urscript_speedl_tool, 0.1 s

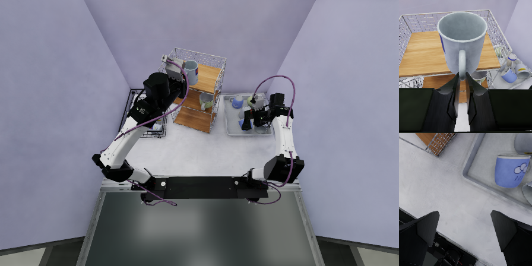R 283 722 475, -44 76 48, 87 22 44, 91. L -62 444 509, 43 7 90, 90 3 -43, 8. Camera 956, -1 87 50, 100 1 0

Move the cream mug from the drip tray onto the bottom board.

speedl(in_tool([0.053, 0.081, 0.037, -0.27, -0.12, 0.39]), a=5) # right
rq_move(0) # right
speedl(in_tool([0.005, -0.057, 0.122, 0.09, -0.03, -0.03]), a=5) # left
rq_move(255) # left
